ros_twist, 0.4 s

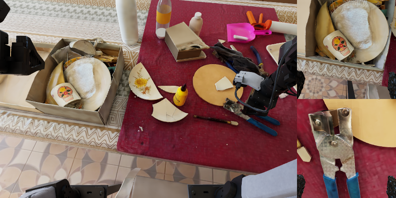R 293 -362 68, -1 3 -100, 82 -57 -3, 90. L 272 270 306, 45 -2 -89, -2 -100 1, 94. Camera 59 -4 561, 45 0 -89, 0 -100 0

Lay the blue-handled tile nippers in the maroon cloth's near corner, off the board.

right_twist: {linear: {x: -0.029, y: -0.009, z: -0.002}, angular: {x: -0.02, y: 0.02, z: 0.23}}
right_gripper: {position: 0.090}
left_twist: {linear: {x: 0.000, y: 0.000, z: 0.000}, angular: {x: 0.00, y: 0.00, z: 0.00}}
left_gripper: {position: 0.094}
